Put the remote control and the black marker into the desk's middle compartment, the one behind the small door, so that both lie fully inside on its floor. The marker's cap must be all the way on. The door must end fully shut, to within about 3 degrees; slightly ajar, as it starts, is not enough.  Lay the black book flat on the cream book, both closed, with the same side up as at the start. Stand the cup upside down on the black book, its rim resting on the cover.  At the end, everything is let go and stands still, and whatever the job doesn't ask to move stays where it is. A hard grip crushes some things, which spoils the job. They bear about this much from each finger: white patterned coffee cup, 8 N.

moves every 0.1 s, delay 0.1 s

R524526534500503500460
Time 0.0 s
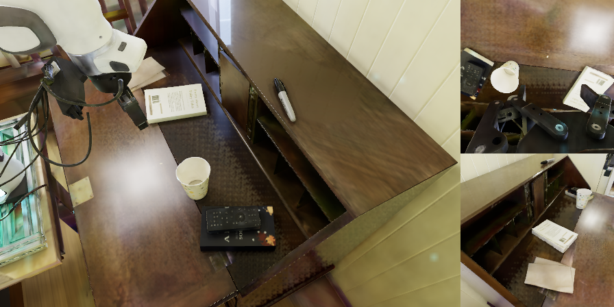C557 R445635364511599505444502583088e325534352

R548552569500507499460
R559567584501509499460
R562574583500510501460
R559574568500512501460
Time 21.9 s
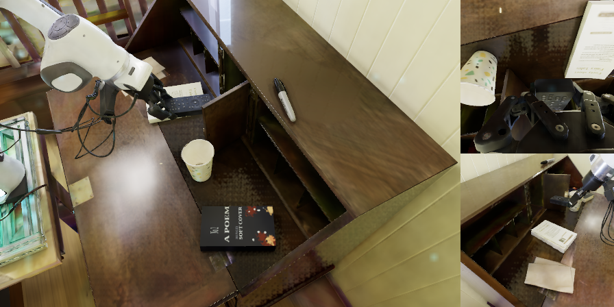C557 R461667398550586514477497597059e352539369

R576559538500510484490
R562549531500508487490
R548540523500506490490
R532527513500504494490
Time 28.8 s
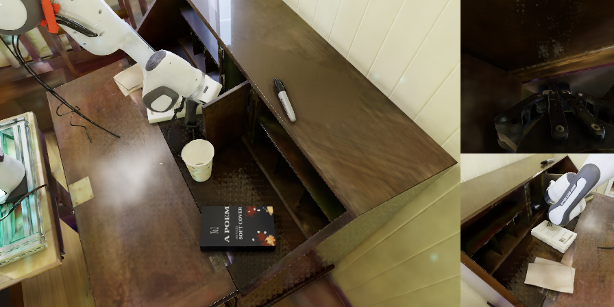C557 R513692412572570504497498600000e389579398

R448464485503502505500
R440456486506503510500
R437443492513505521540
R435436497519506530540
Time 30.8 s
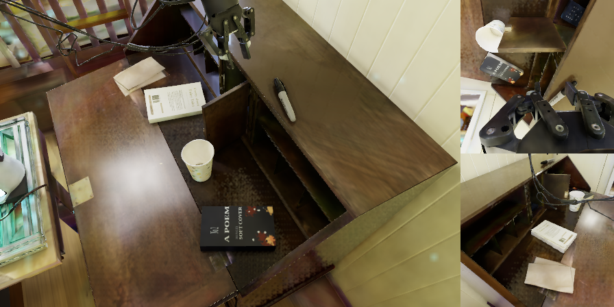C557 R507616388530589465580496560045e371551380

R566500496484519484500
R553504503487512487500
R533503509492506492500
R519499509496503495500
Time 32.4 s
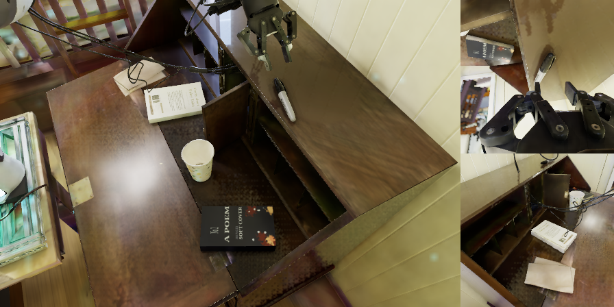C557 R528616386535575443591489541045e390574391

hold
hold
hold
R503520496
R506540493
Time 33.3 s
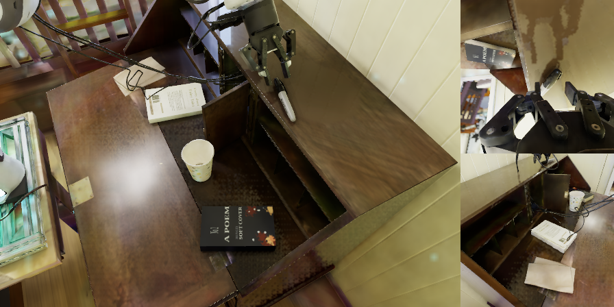C557 R529628384533575442591493542045e391577391

R503508499502499497500
R502500501502499497500
R501498501502500498460
R500499501502500498460
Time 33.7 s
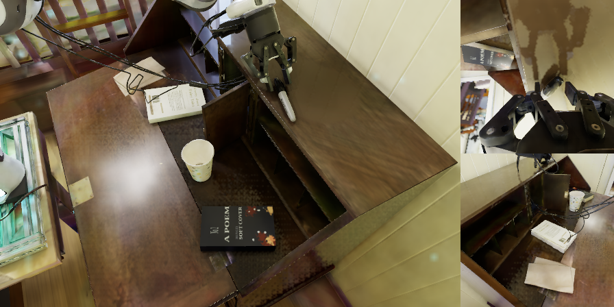C557 R530630383533575442590492542044e392578391

R500499501502500498460
R500499501502500498467
R500499501502500498477
R500499501502500498483
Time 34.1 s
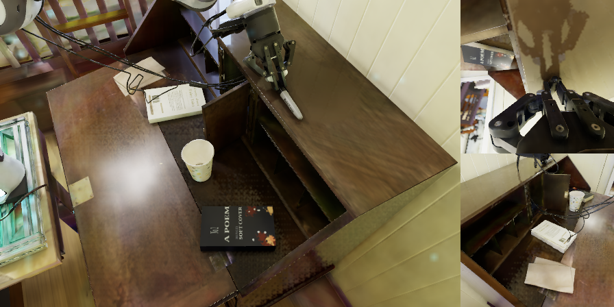C557 R530630383533575442590492542018e392578391

R500499501502500498483
R498499500502500499483
R497500499
R497500500
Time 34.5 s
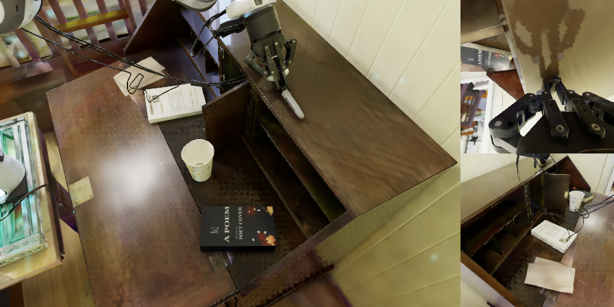C557 R531630383535575443590490542018e391577391

R497501501
R498501502
R487478508500496502490
R475455513499491505490
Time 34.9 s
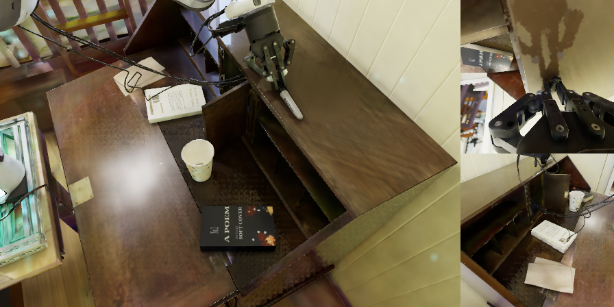C557 R530630383534576444590490542018e390575391

R453447523499483509490
R433449529498478513490
R418462532498474516490
R412474533499472517490
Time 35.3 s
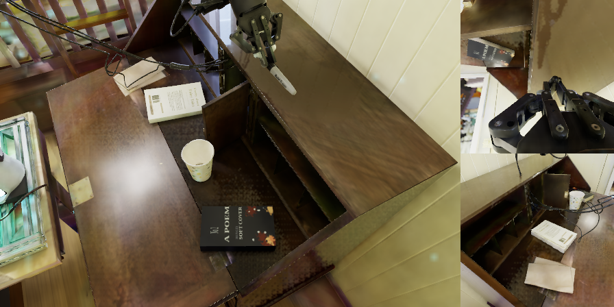C557 R520616391537578449584495554018e380563390

R414491530500471515490
R420502526502471513490
R426520521504471510490
R431532518506472508490
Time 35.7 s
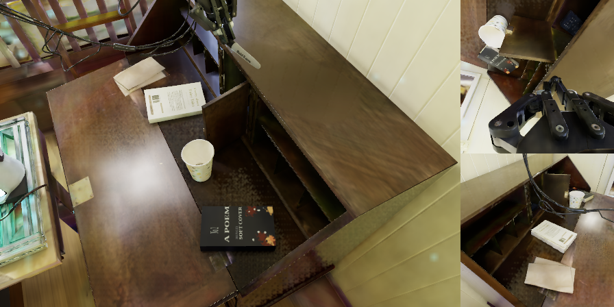C557 R496613405537584462566505575018e362546383

R439546515508472505490
R445555513509472503490
R459560508508472500490
R472561504507472498490
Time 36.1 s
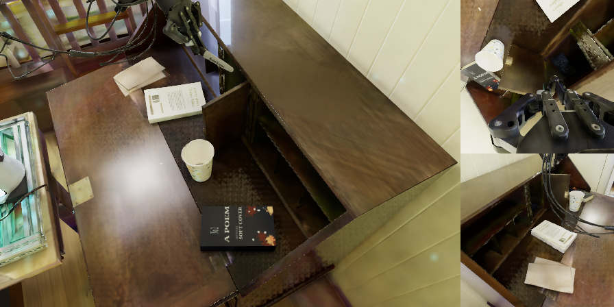C557 R478628413540590481543500590018e350538372

R491562499505472494490
R508562494504473491490
R524565488502473488490
R537568486500473486490
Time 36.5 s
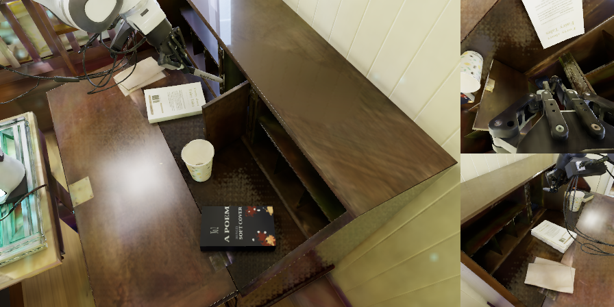C557 R470648417547588502515489598018e350538370

R544573486499474485490
R547576488499474486490
R548579491500474486490
R548581493501473486490
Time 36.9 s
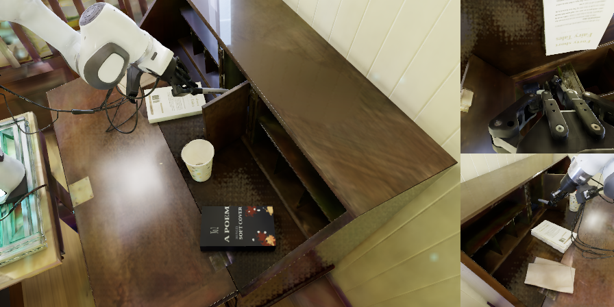C557 R474667415555581519486486598018e364545375

R546564494500479488490
R542550495499485491490
R537530498499491494490
R531514501498494495490e524524494
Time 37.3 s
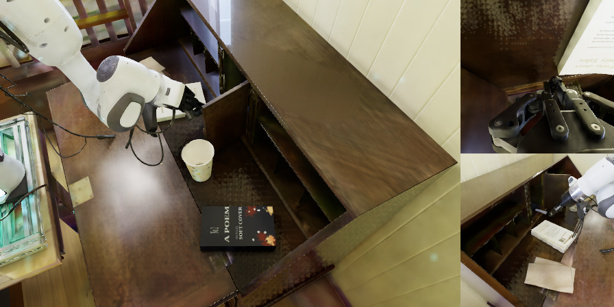C557 R479685414557576532466486593018e382558374

R528505498498496496490
R525503494497498497490
R524504490497499497490
R522506489497500498490
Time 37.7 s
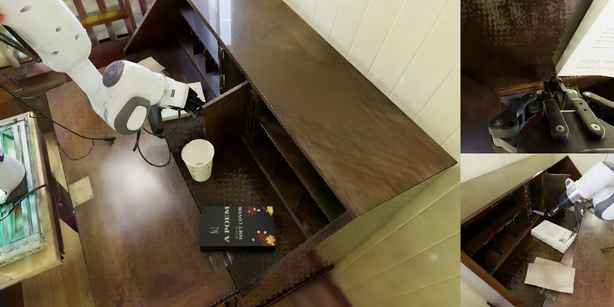C557 R481686416557574535462486591018e386561373

R520506491497500498490
R516505494
R511503498
R506500501
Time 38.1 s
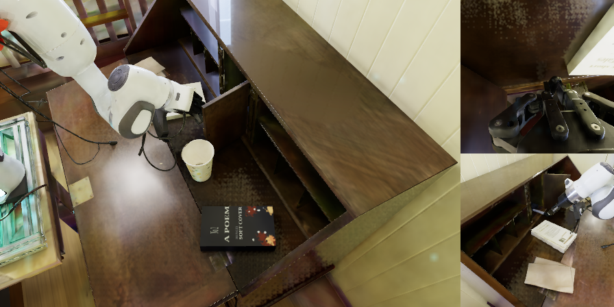C557 R486688414558574534461489591018e388563372

R502499501
R500498501
R498498500
R498498500
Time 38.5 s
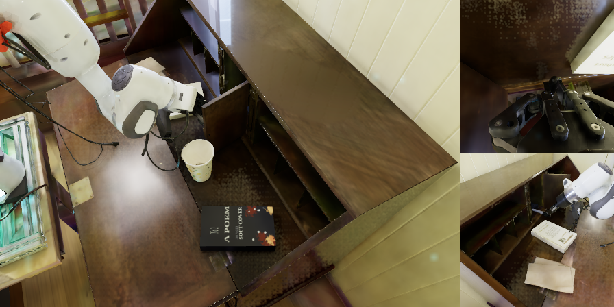C557 R487688414559574534461489591018e388564373

R497499500
R498499500
R498499500
R498499500
R498498500
R498499499
R498499499
R498499498
R498499498
R520502508
R542506517
R551506521
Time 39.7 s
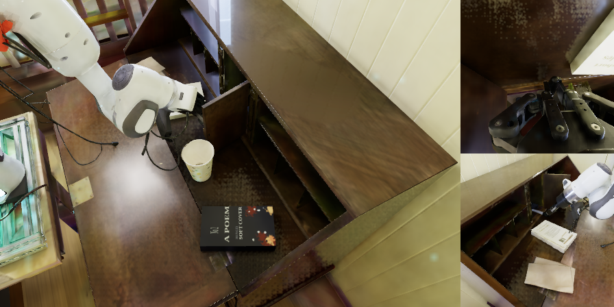C557 R488688414558575533461490592018e389565373

R553509522
R544512517
R536514512503500499490
R529513509503500499490
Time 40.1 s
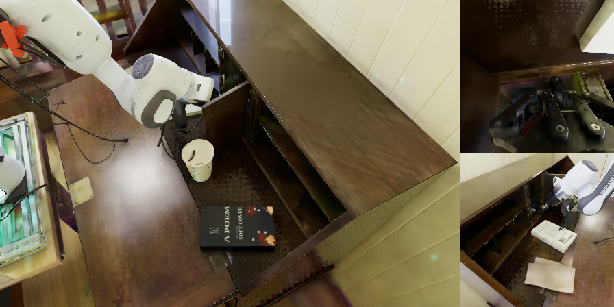C557 R499688420558575531462491592018e392568372

R524511508
R516509506
R510507503
R507507502502499500516
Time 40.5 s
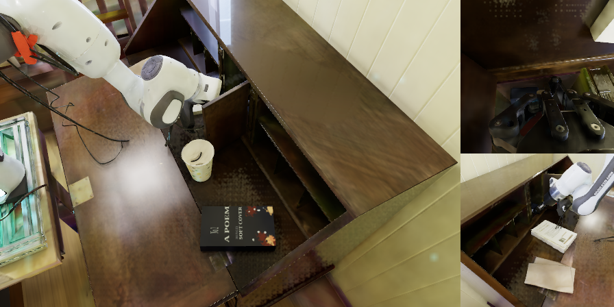C557 R504689421559575532462491592018e394572371

R506506502502499500516
R506506502502499500516
R506506501502499500508
R506506502
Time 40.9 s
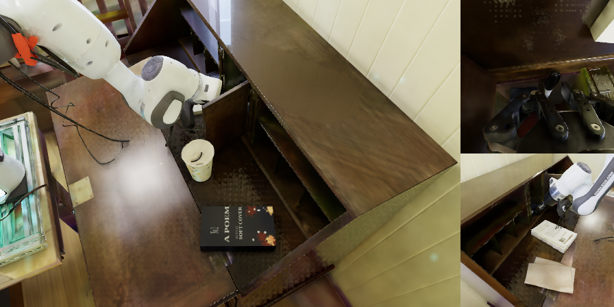C557 R504689421558575532462490592034e395572371

R506506501
R507506501
R505505501
R503504502
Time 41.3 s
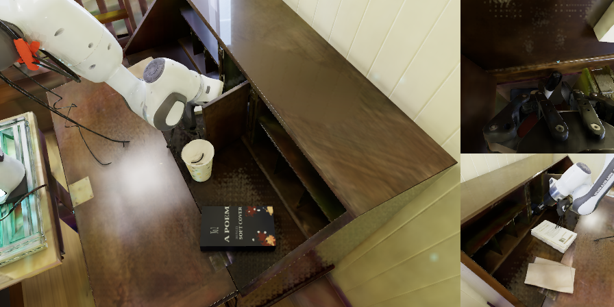C557 R505690421558574533461489592034e395574369

R501501503
R500499502
R473499490
R445500477
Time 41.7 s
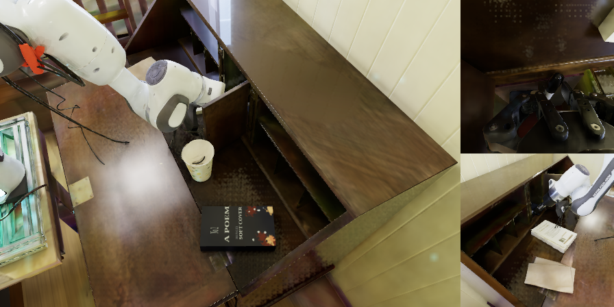C557 R505691421558574534461489591034e396575369

R437500473
R438496472
R500500500500500500500
R500500500
